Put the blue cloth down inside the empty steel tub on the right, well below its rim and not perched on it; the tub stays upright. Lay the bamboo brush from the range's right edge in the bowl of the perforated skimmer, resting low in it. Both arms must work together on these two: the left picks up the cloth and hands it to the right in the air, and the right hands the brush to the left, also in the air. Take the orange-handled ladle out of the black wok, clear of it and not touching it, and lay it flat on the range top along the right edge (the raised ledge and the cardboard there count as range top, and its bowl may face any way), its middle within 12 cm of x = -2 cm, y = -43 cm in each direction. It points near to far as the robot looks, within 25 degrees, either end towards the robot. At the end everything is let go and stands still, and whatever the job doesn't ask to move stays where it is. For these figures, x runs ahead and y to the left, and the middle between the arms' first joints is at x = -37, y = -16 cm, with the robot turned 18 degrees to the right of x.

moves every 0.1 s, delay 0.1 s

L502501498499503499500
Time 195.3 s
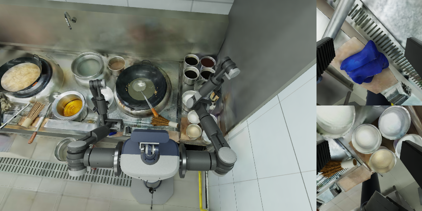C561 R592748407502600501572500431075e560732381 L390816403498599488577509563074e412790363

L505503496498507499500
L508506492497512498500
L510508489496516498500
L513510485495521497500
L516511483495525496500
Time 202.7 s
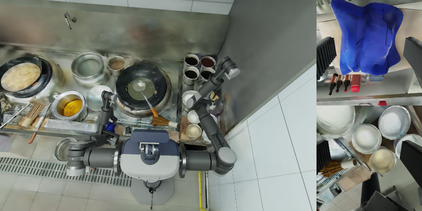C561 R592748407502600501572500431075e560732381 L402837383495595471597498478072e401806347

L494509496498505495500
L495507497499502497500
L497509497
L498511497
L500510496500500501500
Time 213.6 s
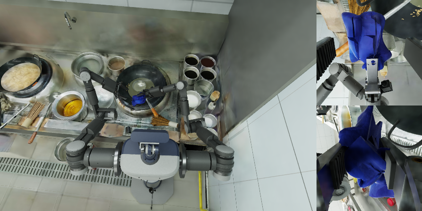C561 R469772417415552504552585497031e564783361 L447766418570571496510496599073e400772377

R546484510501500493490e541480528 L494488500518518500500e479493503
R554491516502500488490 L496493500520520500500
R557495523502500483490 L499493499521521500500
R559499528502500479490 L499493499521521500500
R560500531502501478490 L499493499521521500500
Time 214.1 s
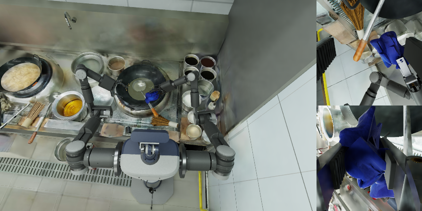C561 R495767423427569503569573499031e578771373 L445761417570571496544462581073e392768379

R561500531502501477490e521451522 L498493499521521500500
R561500531502500477490e516452517 L499493499521521499500
R559499530502500478490 L499493499521521499500
R560500531503501478490 L499493499521520500500
R562500531503502478490 L499493499520520500500
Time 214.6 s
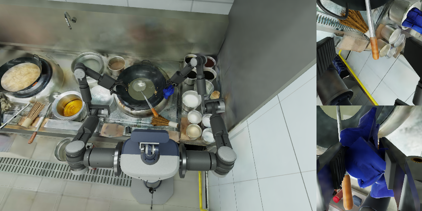C561 R525770437462592504592538502031e586747383 L445757416570572496568436535073e388765380

R563501531503502478490 L499494499517517500500
R563501532503501477490e504463503 L499494499514514500500
R563501532503501478490e500466501 L500496499509509500500
R561501531503502479490 L499498500506505500500
R562504530503502482490 L499499501503503500500
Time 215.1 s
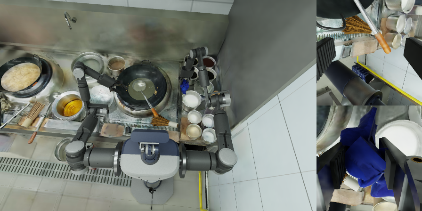C561 R558772451503600507600497504031e589730385 L445755416569572497572431498073e386763381

R562506528502502485490
R561510526502502489490
R558512523502502493490e516500500
R555515521502503496490e519506500
R550517519502503499490
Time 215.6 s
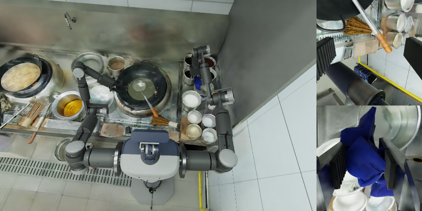C561 R585777462526596508596474506031e592723385 L445754416569572497572431496073e386763381

R540513515502502500490
R531508511502503500490
R518503508502502500490
R510500505
R508499505502502501490
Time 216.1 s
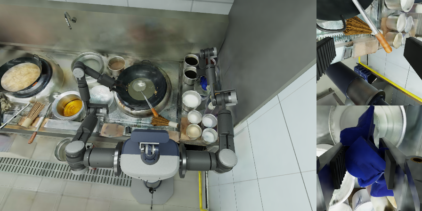C561 R598782465527596508596473505031e597725385 L444754416569572497572431496073e386763381

R508499505502502501490
R507499505502502500490
R507499505502502500490
R505499503
R503499502
R501499501
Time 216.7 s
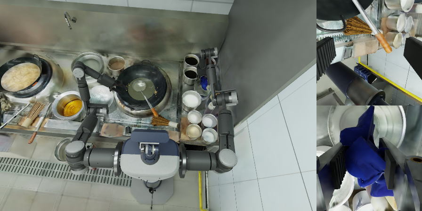C561 R599783466526596509596474504031e597725385 L444754416569572497572431496073e386763381

hold
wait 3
R504509502
R508517504
R513529505
R516539506
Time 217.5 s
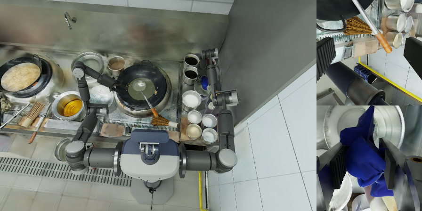C561 R601786468526596510596474503031e599727385 L444754416569572497572431496073e386763381

R516543504500501500490
R513542503e507528498
R511542502
R506542500
R507542499
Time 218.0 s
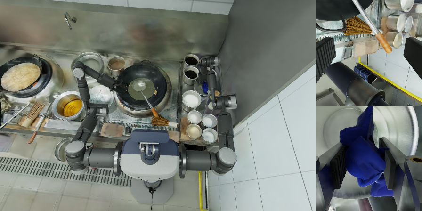C561 R608807471527596510596473503031e601738384 L444754416569572497572431496073e386763381

R508542499
R503535498
R498527497
R492518497
R489513497
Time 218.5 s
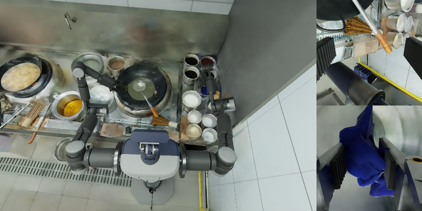C561 R610824471527596510596473502031e602745383 L444754416569572497572431496073e386763381

R492507498
R498503499
hold
hold
hold
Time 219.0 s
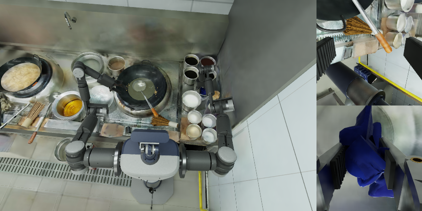C561 R608826470526596509596473502031e601747382 L444754416569572497572431496073e386763381

R499499500500500500524
R499498500500500500524
R497489499500500500523
R495480498500500500507
R491466497
R487453496
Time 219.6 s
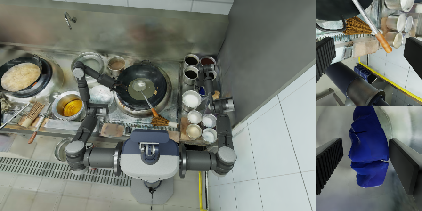C561 R606821468526596508596474502053e601746383 L444754416569572497572431496073e386763381

R485445497
R485442497
R480443491500498501500
R476446485499496501500e492487502
R468464470497491502507e495508500
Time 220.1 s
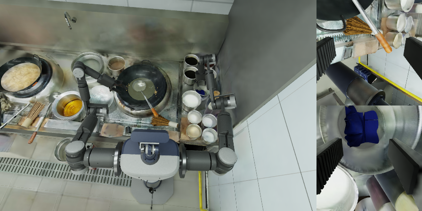C561 R598794464526596507596474504053e600738384 L444754416569572497572431496073e386763381

R458480457495487504507
R460496450493485503510
R461504448492484503507
R460507446492484503510
R459507446492484503507
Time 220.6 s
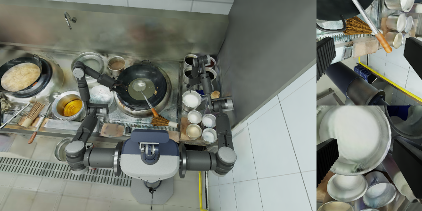C561 R577786440518598502594482530062e598746383 L444754416569572497572431496073e386763381

R458512446492483504509e480531492
R458516448491482504506e476532491
R459526453491482505507
R462532458491482505505
R466539463491483504500
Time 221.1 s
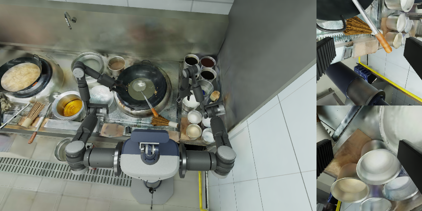C561 R556794415512599491580495560071e590761378 L444754416569572497572431496073e386763381

R469542468492483504500
R471546471491483505500
R472549472491483505500
R475546474492484504500
R478542476493486503500
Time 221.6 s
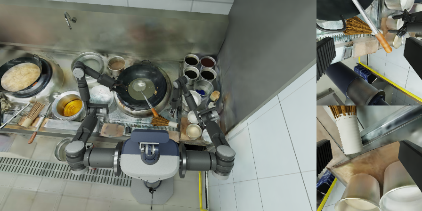C561 R541817400508598480557512581073e584775371 L444754416569572497572431496073e386763381

R484530482494490502500
R489520487496493501500
R494510494498497501500
R498503498
hold
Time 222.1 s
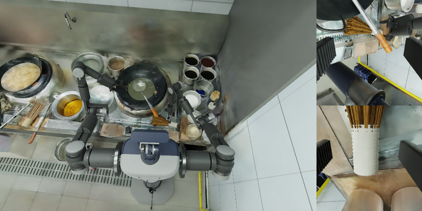C561 R534828394508596475544519587073e581781367 L444754416569572497572431496073e386763381

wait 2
R501507497
R503514494500499500500
R505521492500498499500
R505525491
R504524492
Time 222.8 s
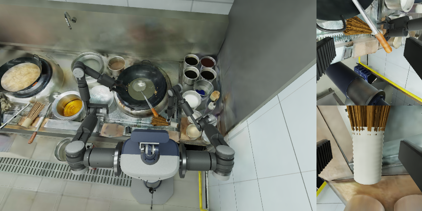C561 R534834391508596474543520588073e582784364 L444754416569572497572431496073e386763381

R503523493
R503519494
R502516494
R501508497500500500460
R501501499500500500460
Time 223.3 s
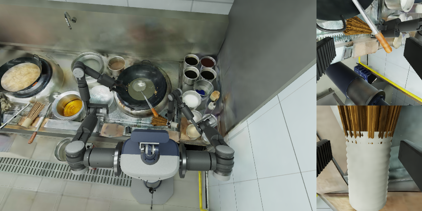C561 R535844388509596474543520588069e585789360 L444754416569572497572431496073e386763381

R500499500500500500460
R500500500500500500460
R500500500500500500460
R500500500500500500460
R504490499500500500460
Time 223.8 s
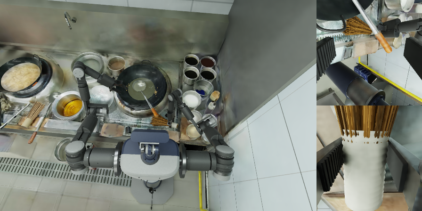C561 R535844388509596474543520588043e585789360 L444754416569572497572431496073e386763381

R507480498
R510468498501501500490
R513459498501502501490
R510455500500509503490
R507454501499517504490
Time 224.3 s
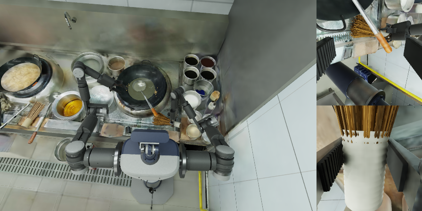C561 R540830385508596473545520587043e587787362 L444754416569572497572431496073e386763381

R503456502498523506490
R501459502498527507490
R500460502497528507490
R499460502497528507490
R494459505498527508490
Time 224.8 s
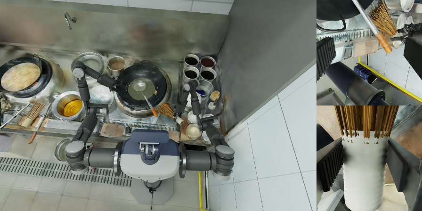C561 R543807386486595471578529556043e585785365 L444754416569572497572431496073e386763381

R489458507499527510490
R475456513500526513490e483489507
R463455519501524515490e480486507
R457457524502520515490
R451459525504517515490
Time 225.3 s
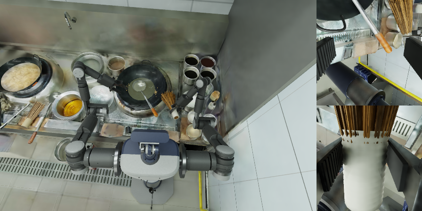C561 R531786393455588484587547514043e576781367 L444754416569572497572431496073e386763381

R447463525504515515490
R446465525504514515490e480495497
R444473523503512513490e486499495
R445482523504510511490
R442490522504507510490
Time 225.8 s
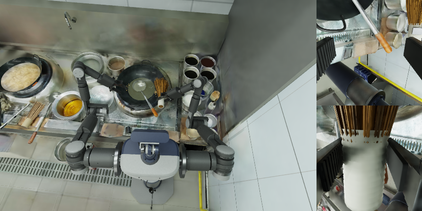C561 R504768409432573507573568495043e563778366 L444754416569572497572431496073e386763381

R441498520502504508490
R442504519502502506490e492503493
R442507518502500506490e498503496
R447510517502500505490
R451509517502501505490
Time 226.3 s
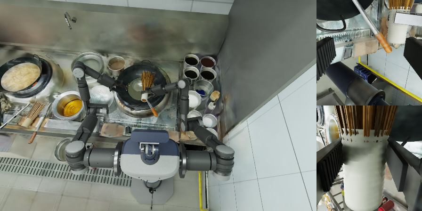C561 R474768421424563516563578495043e556779361 L444754416569572497572431496073e386763381

R462506510501500503490
R475504506500500502490e507497506
R488501503e513499508
R500503503
hold
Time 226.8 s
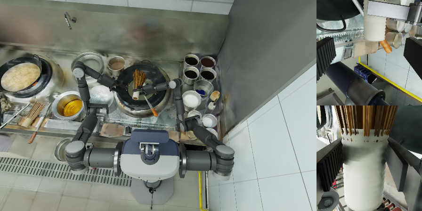C561 R459771425421559517559581496043e554779361 L444754416569572497572431496073e386763381

hold
hold
L507505499
L514510499
L524517498
L531522497500501499500
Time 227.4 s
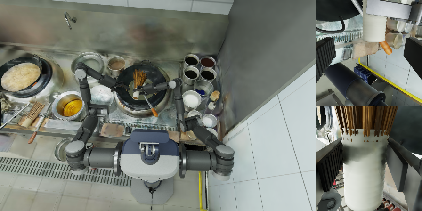C561 R459771425421559517559581496043e554778361 L448757416569572497572431496073e387765380

L530523497
L526522497
L523521497
L521521497
L517518498
